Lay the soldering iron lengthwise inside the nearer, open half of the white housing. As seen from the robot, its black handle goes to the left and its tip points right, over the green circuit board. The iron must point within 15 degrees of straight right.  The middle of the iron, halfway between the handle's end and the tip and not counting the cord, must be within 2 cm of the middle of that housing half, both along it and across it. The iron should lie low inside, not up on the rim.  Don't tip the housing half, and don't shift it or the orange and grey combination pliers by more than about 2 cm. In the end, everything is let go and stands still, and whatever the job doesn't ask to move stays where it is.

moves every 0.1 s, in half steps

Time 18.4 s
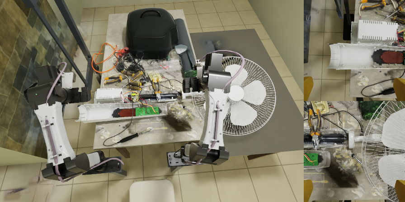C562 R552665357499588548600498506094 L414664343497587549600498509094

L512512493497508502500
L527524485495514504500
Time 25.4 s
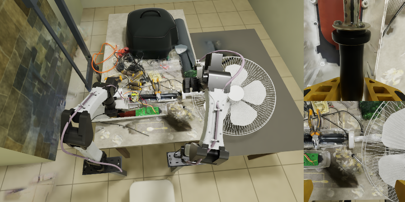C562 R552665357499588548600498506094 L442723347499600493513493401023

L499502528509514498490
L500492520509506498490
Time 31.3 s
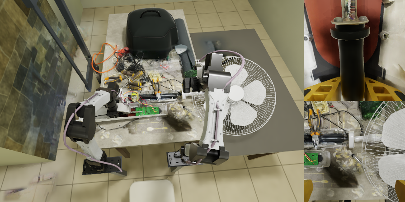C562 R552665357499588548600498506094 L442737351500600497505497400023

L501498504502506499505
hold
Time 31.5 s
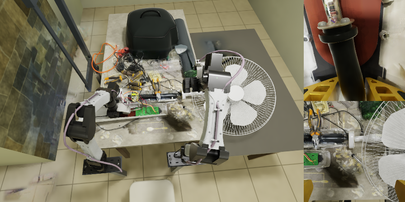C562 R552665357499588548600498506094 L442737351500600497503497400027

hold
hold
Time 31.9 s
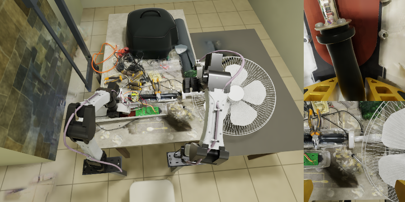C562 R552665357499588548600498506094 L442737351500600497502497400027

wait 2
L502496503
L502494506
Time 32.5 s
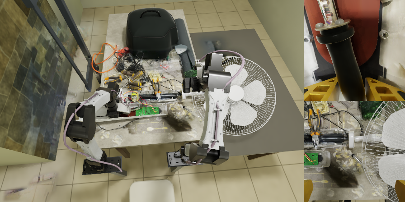C562 R552665357499588548600498506094 L442737351500600497501497400027

L502478513
L505470516
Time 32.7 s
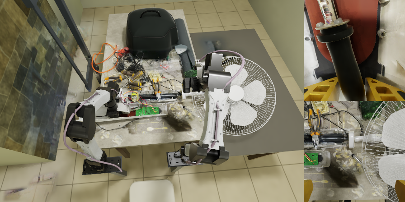C562 R552665357499588548600498506094 L442736351500600496501496400027

L505458521
L505448524
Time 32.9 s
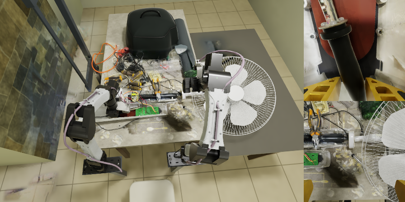C562 R552665357499588548600498506094 L442733352500600495501495400027

L505434524507498500500
L505422524507498500500
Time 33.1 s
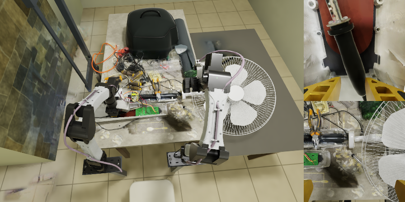C562 R552665357499588548600498506094 L442729352499600493502493400027

L505408524509498498500
L504398522512498499500
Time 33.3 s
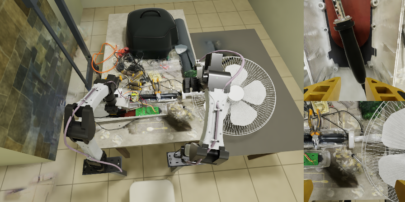C562 R552665357499588548600498506094 L442725352499600492502492400027

L502398516513498498512
L501402512513498498512
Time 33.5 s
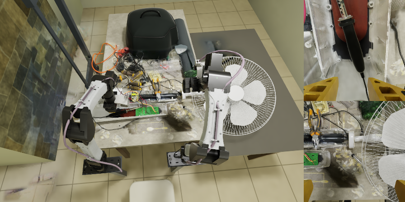C562 R552665357499588548600498506094 L443716353499600493502493400036

L500420500512498499540
L498434494512500499540
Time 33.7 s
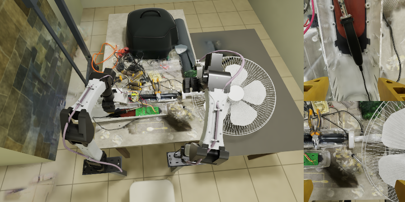C562 R552665357499588548600498506094 L443711352499600493502493400066

L499456496510498500522
L500468503510498500500
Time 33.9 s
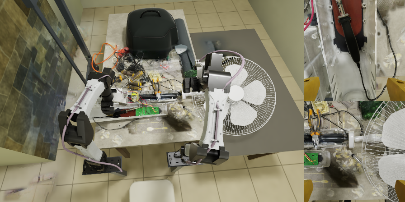C562 R552665357499588548600498506094 L442709351500600494502494400078

L500478507509498498500
L499480506507498500500
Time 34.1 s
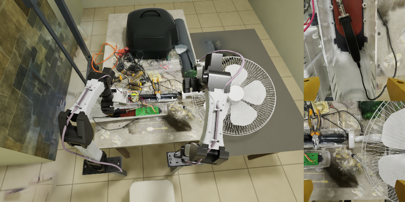C562 R552665357499588548600498506094 L442709351500600494502494400078

L499480506507498500500
L500480507507498500500
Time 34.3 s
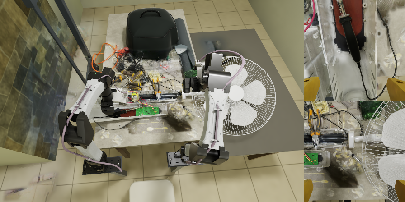C562 R552665357499588548600498506094 L442708351500600495502495400078

L499482506507498500500
L500488503
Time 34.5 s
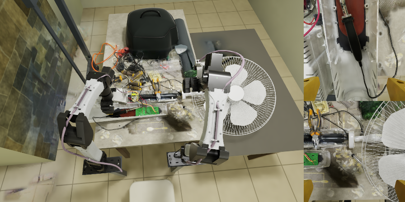C562 R552665357499588548600498506094 L443707352500600497502497400078

L498494501
hold
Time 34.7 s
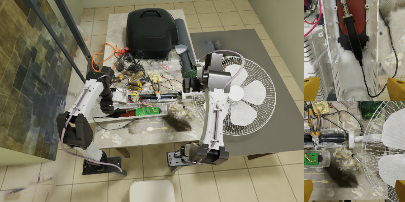C562 R552665357499588548600498506094 L443706352500600498501498400078

hold
hold
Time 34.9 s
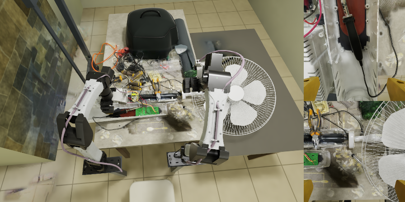C562 R552665357499588548600498506094 L443706352500600498502498400079

hold
hold
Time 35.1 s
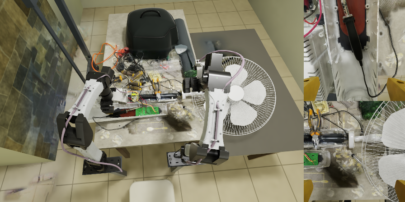C562 R552665357499588548600498506094 L443706352500600498502498400079

hold
hold
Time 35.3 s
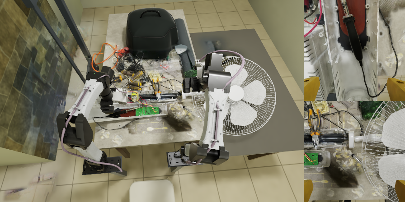C562 R552665357499588548600498506094 L443706352500600498502498400079

hold
hold
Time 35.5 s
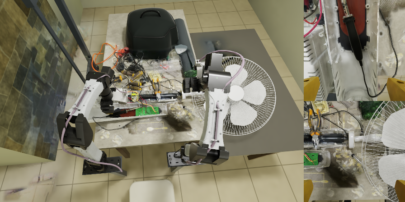C562 R552665357499588548600498506094 L443706352500600498502498400079

hold
hold
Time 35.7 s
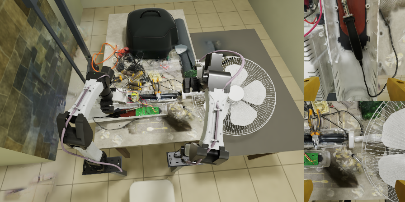C562 R552665357499588548600498506094 L442706352500600498502498400079

hold
hold
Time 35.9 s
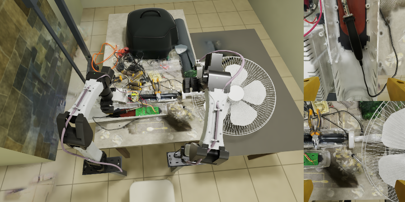C562 R552665357499588548600498506094 L442706352500600498502498400079

done
